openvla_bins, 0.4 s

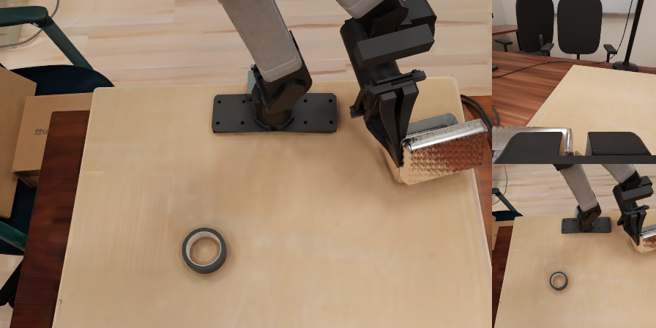R 213 -8 746, 26 92 -28, -96 26 -5, 1. Camera 745, -9 -43 -90

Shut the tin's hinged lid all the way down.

128 128 128 128 129 128 0
